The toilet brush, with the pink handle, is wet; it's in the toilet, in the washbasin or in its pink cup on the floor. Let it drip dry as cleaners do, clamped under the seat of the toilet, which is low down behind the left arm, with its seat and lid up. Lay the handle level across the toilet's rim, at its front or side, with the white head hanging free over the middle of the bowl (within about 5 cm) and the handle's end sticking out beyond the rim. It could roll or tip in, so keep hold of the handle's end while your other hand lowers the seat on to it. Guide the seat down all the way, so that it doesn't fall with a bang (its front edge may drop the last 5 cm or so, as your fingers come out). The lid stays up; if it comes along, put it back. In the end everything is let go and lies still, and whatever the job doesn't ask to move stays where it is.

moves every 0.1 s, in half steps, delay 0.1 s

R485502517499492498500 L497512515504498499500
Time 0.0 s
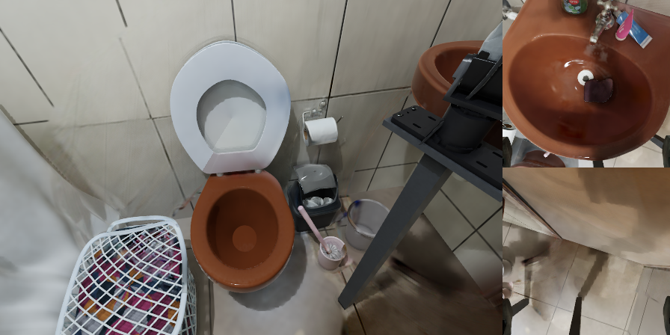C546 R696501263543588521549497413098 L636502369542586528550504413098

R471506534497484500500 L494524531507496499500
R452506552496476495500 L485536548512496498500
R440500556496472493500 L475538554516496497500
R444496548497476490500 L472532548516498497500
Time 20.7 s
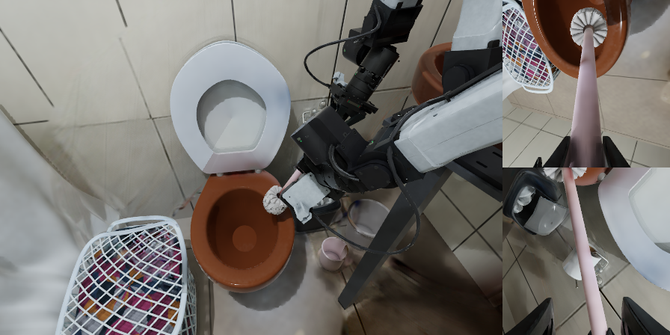C546 R527606347492569572426448543044 L544605372447583481584553495021

L453528461484504518490
L460522460483504517490
L467520460483502514490
L472516459483502514490
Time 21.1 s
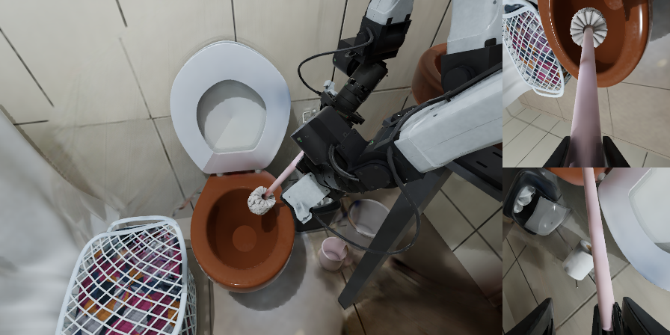C546 R527606347492569572426447543044 L539610372441579483581559495021

L474514459484500513490
L476514461483500511490
L477514462483498511490
L477516462483498511490
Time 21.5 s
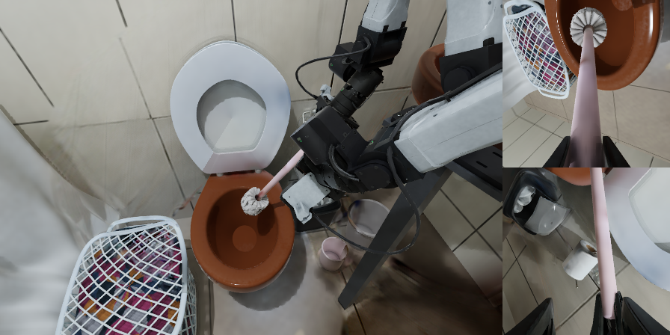C546 R527606347492569572426448543044 L536612371439577484579561494021

L479512465486498511490
L483506467486500509490
L488504466485500507490
L492504465484498505490
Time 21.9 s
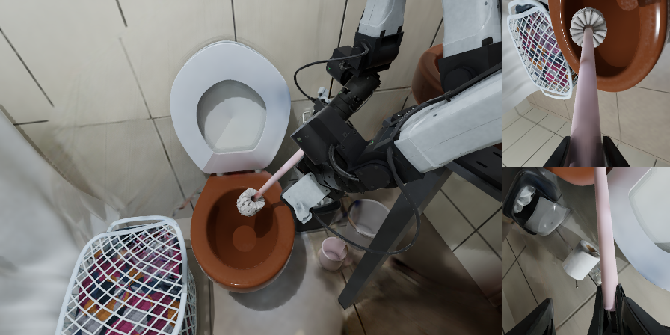C546 R527606347492569572426447543044 L534613371437576484578562494021

L492504468485498507490
L492504468487498506490
L491502474489498506490
L493500482493498504490
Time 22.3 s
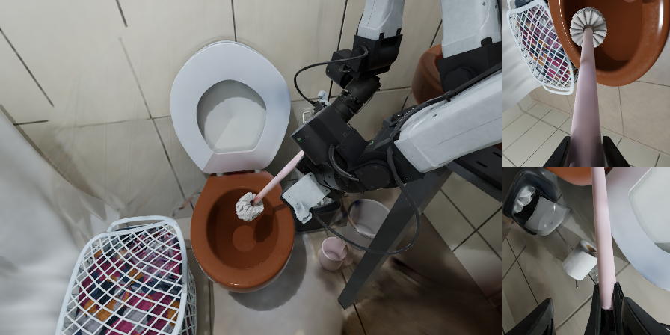C546 R527606347492569572426447543044 L534613367436575480577563492021

L496500493
hold
hold
hold
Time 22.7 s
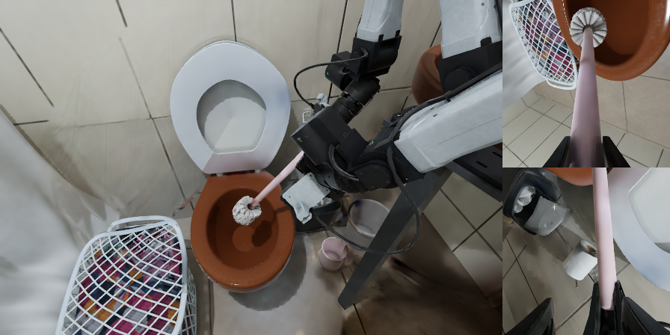C546 R527606347492569572426447543044 L533613366435573479576564491021

hold
R495506517499496498500
R489512534500494497500
R488524559499492496500
R496536571498490491500
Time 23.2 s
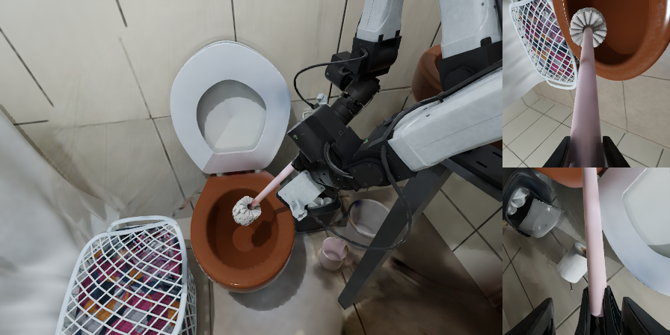C546 R523607351490569572426446540044 L533613366435573479576564491021

R502534560498492491500
R502534550499492493500
R496530539498492494500
R493528536499494496500
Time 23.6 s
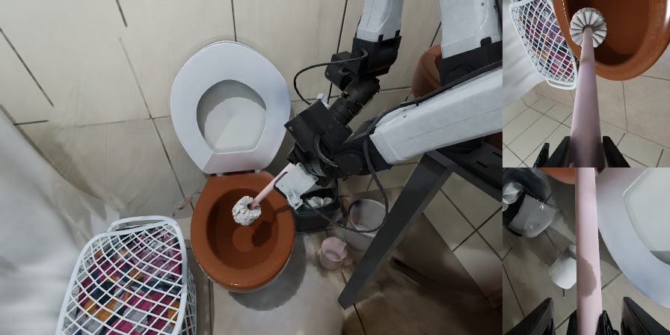C546 R523612361489569572423448538044 L533613367435573479576564491021

R502520524
R506520523
R506518521
R505518522
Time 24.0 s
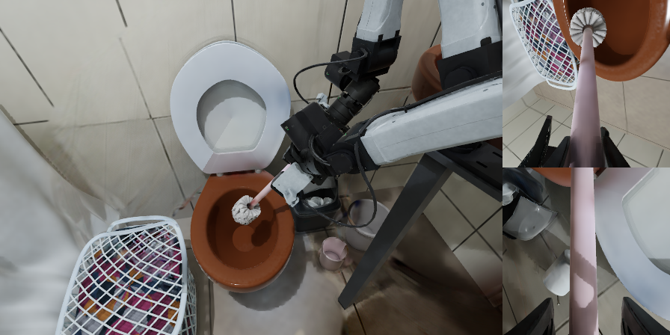C546 R521615364488568572422448536044 L533613367435573479576564491021

R510520518
R510518515
R510516515
R508516516
